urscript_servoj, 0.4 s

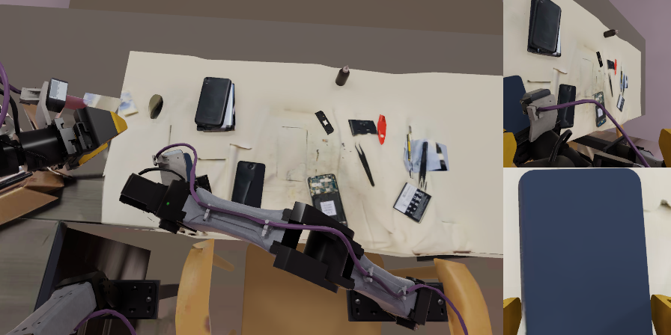R joints 69 140 113 -45 21 51, 244 170 15, 44 13 -89, 26 -97 -2, 81. L joints 14 70 71 -65 52 -13, 274 245 274, 45 -69 -56, 1 -62 78, 92. Camera 45 4 823, 30 0 -95, 1 -100 0
servoj([1.2090, 2.4450, 1.9666, -0.7888, 0.3741, 0.8955]) # right
rq_move(32) # right
servoj([0.2379, 1.2200, 1.2328, -1.1303, 0.8997, -0.2242]) # left
rq_move(2) # left

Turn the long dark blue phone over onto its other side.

servoj([1.2084, 2.4491, 1.9750, -0.8063, 0.3689, 0.8950]) # right
rq_move(0) # right
rq_move(0) # left
